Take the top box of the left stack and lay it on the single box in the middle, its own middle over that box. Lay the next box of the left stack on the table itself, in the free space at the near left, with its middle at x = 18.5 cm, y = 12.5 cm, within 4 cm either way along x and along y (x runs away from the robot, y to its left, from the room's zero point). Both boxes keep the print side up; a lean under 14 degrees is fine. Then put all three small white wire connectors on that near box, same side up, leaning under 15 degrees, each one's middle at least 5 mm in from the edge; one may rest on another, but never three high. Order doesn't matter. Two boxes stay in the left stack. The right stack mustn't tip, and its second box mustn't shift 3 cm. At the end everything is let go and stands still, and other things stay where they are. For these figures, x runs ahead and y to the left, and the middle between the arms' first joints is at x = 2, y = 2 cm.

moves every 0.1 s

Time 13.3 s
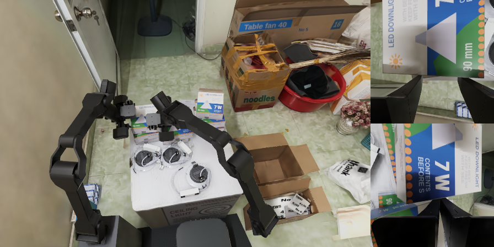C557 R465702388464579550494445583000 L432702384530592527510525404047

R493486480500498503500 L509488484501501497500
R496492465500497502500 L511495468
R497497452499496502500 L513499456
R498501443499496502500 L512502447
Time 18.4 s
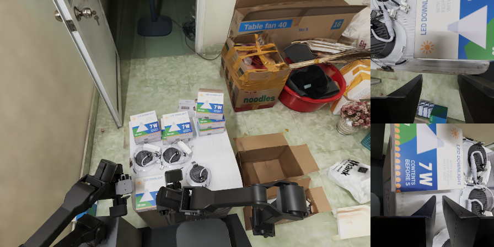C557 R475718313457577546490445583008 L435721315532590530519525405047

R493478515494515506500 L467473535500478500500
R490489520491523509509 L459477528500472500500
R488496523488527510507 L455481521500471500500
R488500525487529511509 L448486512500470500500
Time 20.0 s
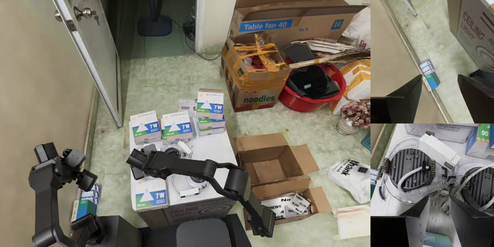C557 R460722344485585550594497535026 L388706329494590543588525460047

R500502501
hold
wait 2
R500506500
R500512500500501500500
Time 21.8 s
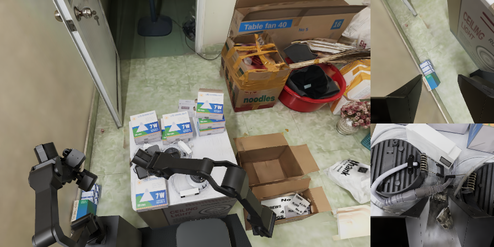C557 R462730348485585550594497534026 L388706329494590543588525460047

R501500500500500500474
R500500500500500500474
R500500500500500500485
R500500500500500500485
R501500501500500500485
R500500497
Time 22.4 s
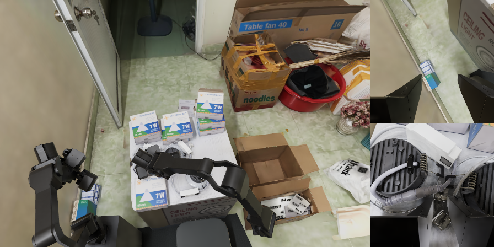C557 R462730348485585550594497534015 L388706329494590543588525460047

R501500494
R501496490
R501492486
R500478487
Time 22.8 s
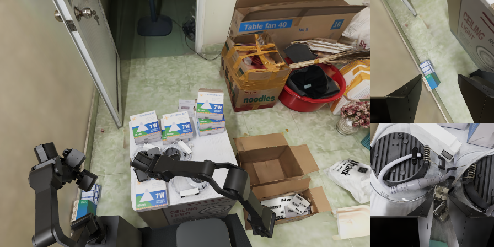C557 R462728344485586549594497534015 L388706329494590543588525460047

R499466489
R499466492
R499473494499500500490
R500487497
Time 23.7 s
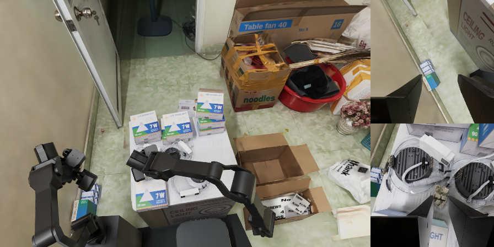C557 R462716340485586549594497534015 L388706329494590543588525460047

R499496467501488500490
R500496453501483500490
R501500444501480500490
R500502441501479500490
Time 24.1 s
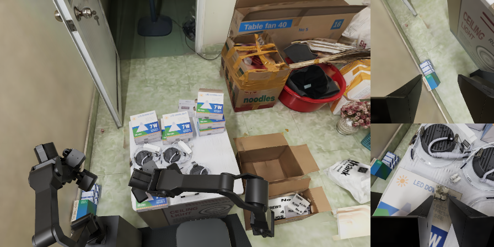C557 R462714323474586545584497554015 L388706329494590543588525460047

R500505450501482500490
R500507460501486500490
R500509479500492500490
R499510491500497500490
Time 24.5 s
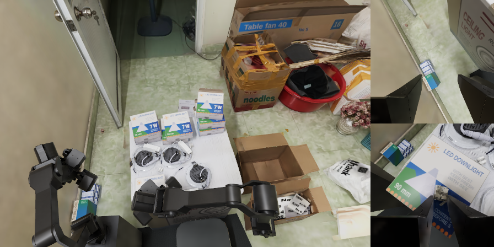C557 R462717307466585539571497570015 L388706329494590543588525460047

R500508498
R500506500
R500503500500500500517
R500501500500500500517
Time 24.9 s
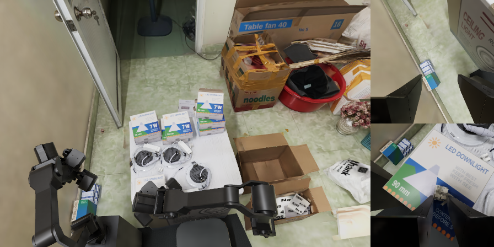C557 R462720307466585539571497570024 L388706329494590543588525460047

R500499500500500500516
hold
hold
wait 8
R500495502
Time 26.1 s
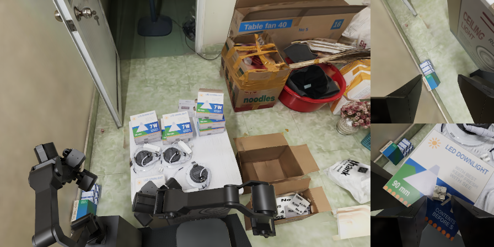C557 R462719307466585539571496570032 L388706329494590543588525460047

R501489504500499499500
R502483518496495495500
R502481531492491490500
R502488548487486484500
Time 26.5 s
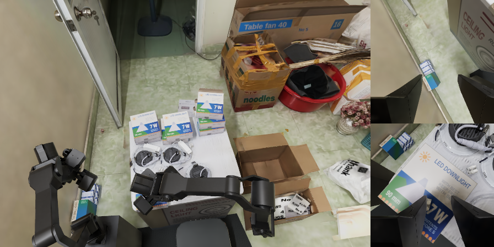C557 R462713316471591529565496576032 L388706329494590543588525460047

R503496556484483480500
R503505556484483481500
R503510550486485484500
R501519534491491489500
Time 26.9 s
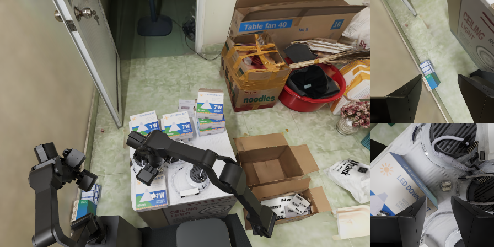C557 R463716337491600504548501588032 L388706329494590543588525460047

R500523522495494493500
R499520509497497497500
R499513504
R499505501
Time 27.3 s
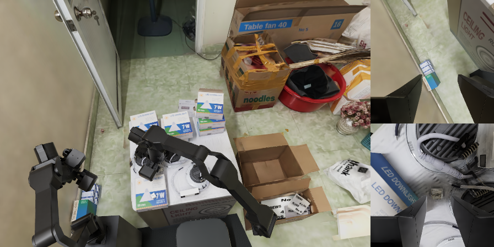C557 R463722341495600500544502590032 L388706329494590543588525460047

hold
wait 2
R500504500499501500500
R500508500499502501500
R500513499498503501500
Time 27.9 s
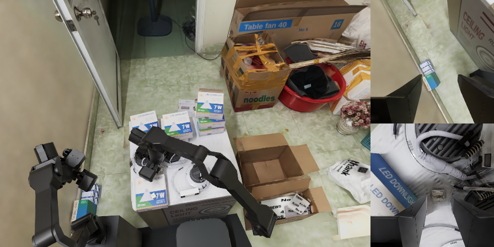C557 R463725341495600499546503589032 L388706329494590543588525460047

R499516500498504501500
R499513500498502501500
R499511500
R500507500
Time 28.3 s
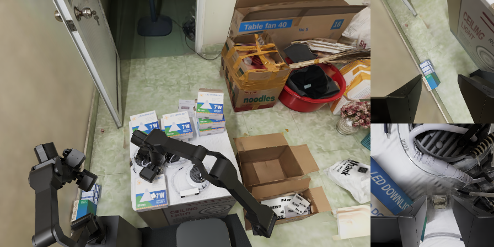C557 R463729340494600497549506587032 L388706329494590543588525460048

R500506500
R500503500
hold
R500500500500500500468
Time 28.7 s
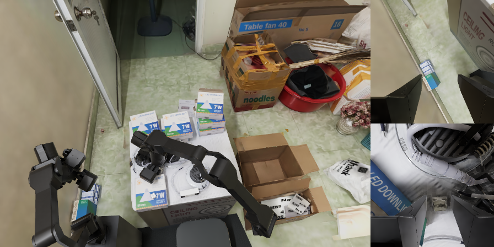C557 R463730340494600497549506587032 L388706329494590543588525460048

R500501500500500500468
R500500500500500500483
R500500500500500500485
R500500500500500500485
R500500500500500500485
R501499500
R501497500
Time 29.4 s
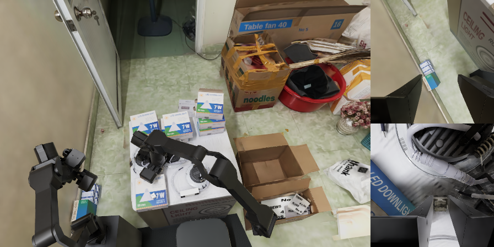C557 R463730340494600497549506587015 L388706329494590543588525460048

R501488500
R501480500
R501472500
R501469499
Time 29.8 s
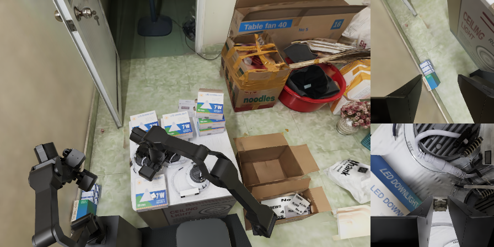C557 R464722340494600497549506587015 L388706329494590543588525460048

R501475499
R500482500
R500492500
R500497500
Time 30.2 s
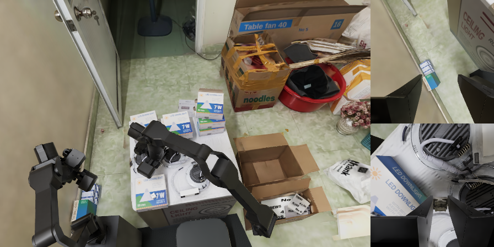C557 R464716340494600497549506587015 L388706329494590543588525460048

hold
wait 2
R496497492
R492496485
R482496469
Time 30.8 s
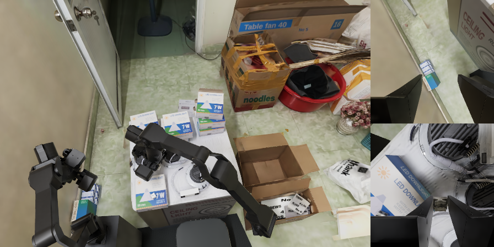C557 R462715338494600497548506587015 L388706329494590543588525460048

R475497456
R474502454
R478506460
R487510477
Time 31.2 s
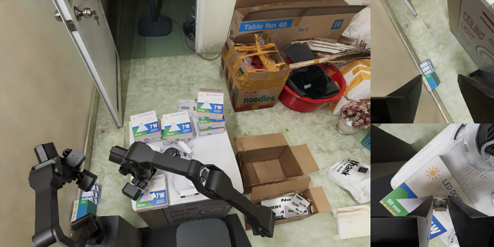C557 R452716319494600497548505588015 L388706329494590543588525460048

R494512490
R498510498
R499507500
R500503501499500500514
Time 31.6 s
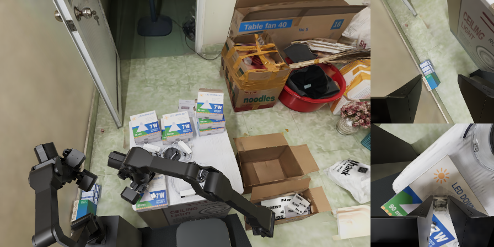C557 R451719318494600497548505587015 L388706329494590543588525460048

R500501501499500501513
R500500500500500500512
hold
hold
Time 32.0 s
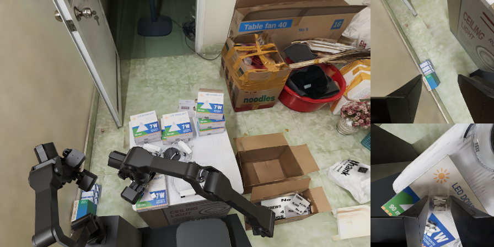C557 R451720318494600497548506587027 L388706329494590543588525460048

hold
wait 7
R502494502
R504489504
R514484514501503501500
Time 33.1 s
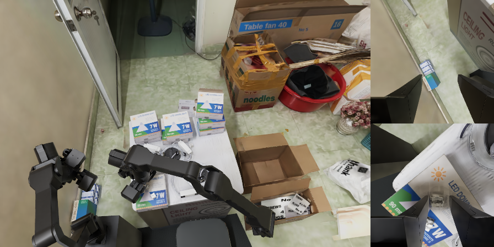C557 R452717319494600497549506587027 L388706329494590543588525460048

R522482522501506502500
R534489536502511504500
R541496544502514505500
R545501549502516505500
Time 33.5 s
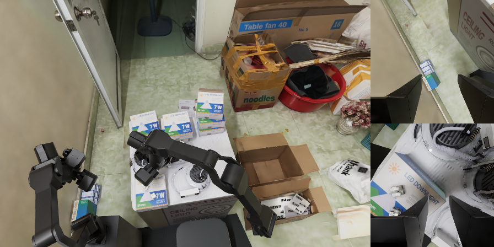C557 R464713332489599500560507580027 L388706329494590543588525460048

R545501549502516504500
R546500549502515505500
R546500549503515505500
R545500548503515505500
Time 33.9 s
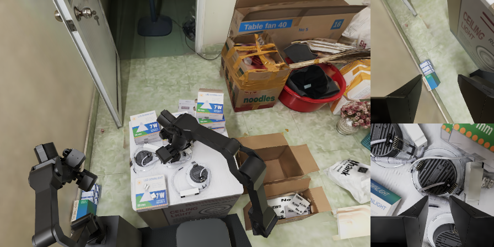C557 R485713354482598508577509563027 L388706329494590543588525460048

R544502546502516505500
R537507539502514505500
R530512532502513504500
R518512519501509503500
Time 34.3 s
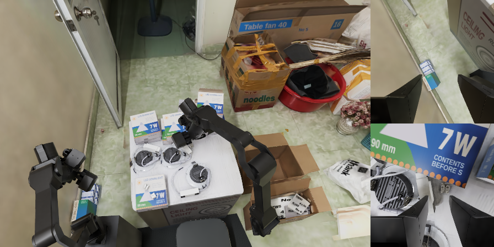C557 R498715368479597514586512549027 L388706329494590543588525460048

R510510511500506502500
R504506504
R501502501
hold
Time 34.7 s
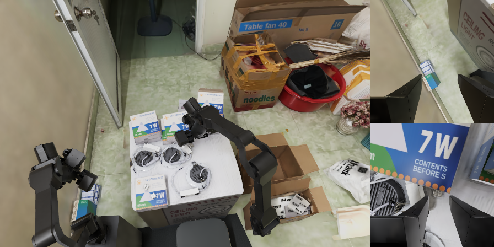C557 R500718371478596516589513544027 L388706329494590543588525460048

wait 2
R500504499
R499508499500499501500
R499515500500497501500
R499521500500497501500
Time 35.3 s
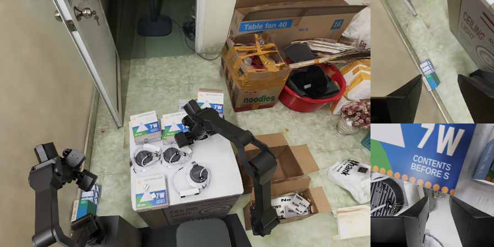C557 R500722370477596515588514546027 L388706329494590543588525460048

R500521500500498501500
R499518500500498501500
R499514500
R498511501
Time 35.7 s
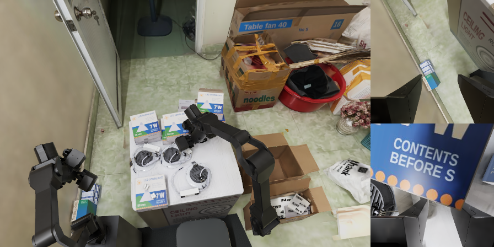C557 R500728370475596514586515548027 L388706329494590543588525460048

R499507501
R499505501
R500503500
hold
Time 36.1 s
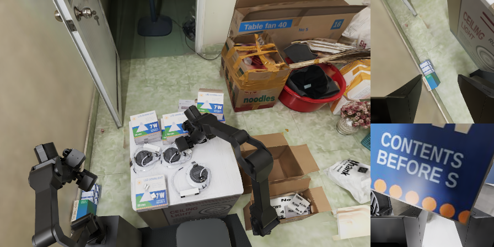C557 R499730370475596514586515548027 L388706329494590543588525460048

R500501500500500499472
R500500500500500500472
R500499500500500500485
R500501499500500500487
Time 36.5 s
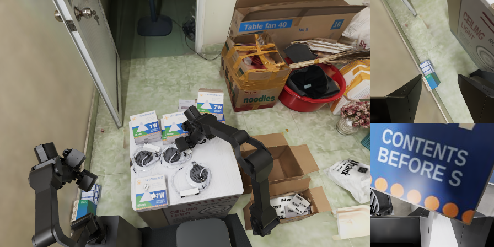C557 R499730370475596514586515548013 L388706329494590543588525460048

R500500501500500500487
R501501500500500500487
R500498499
R502497499
R501489498
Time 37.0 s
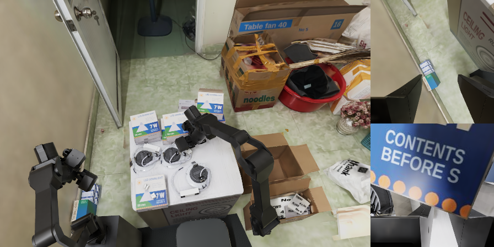C557 R500729370475596514586515548013 L388706329494590543588525460048

R502482497
R502473499
R502468501
R502474501
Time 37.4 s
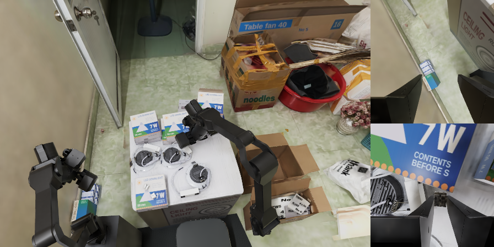C557 R500719370475596514586515548013 L388706329494590543588525460048

R501482500
R500491500
R500497500
hold
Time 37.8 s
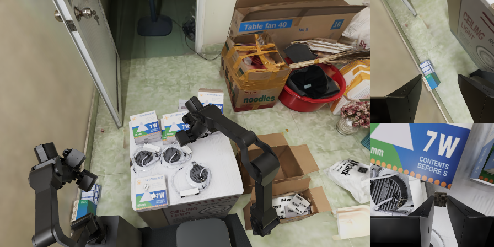C557 R501716370475596514586515548013 L388706329494590543588525460048

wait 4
R495498494
R490497487
R479495472
R470495460
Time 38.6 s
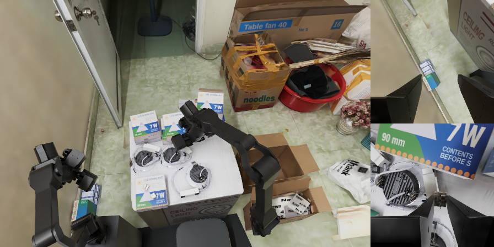C557 R495714362475596515586515549013 L388706329494590543588525460048

R464498452499500500490
R463500451
R462501450499500501490
R462501450
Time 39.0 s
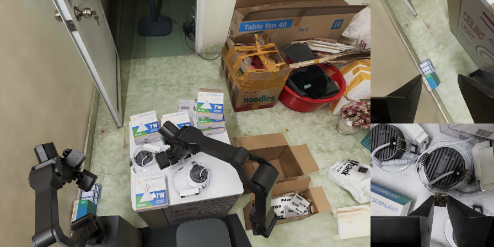C557 R482714345476596514586515549013 L388706329494590543588525460048

R462502449
R463502449499500500490
R468504458
R474506466
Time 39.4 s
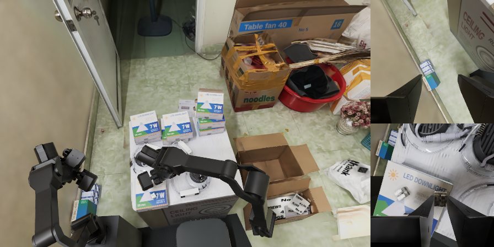C557 R467715325475596514586515549013 L388706329494590543588525460048

R485509481
R492511492
R498510499
R500507500
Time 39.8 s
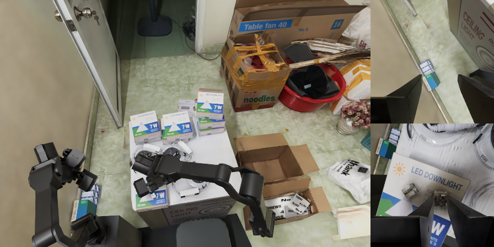C557 R464719321476596514586515549013 L388706329494590543588525460048

R500503499500500500517
R500501500500500500517
R500500500500500500516
hold
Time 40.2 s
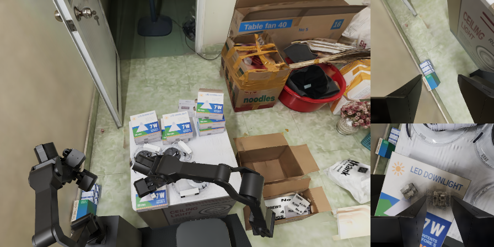C557 R464719321476596514586515549031 L388706329494590543588525460048

hold
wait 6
R500495500
R501489500
R509481502
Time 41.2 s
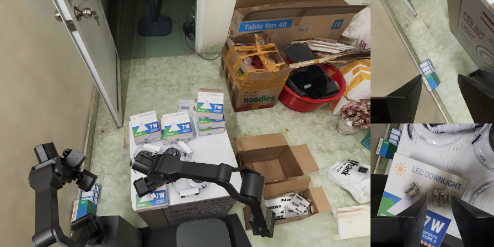C557 R464716321476596514586514549031 L388706329494590543588525460048

R518477503
R534479506
R544484507
R551487509
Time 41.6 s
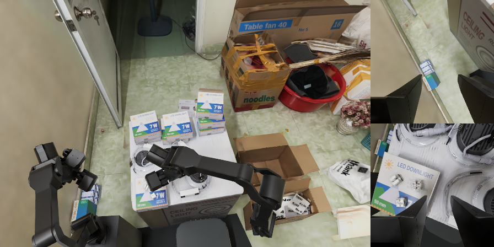C557 R478708324476596515586515548031 L388706329494590543588525460048

R552488509
R550488508
R547490507500500499500
R534492505
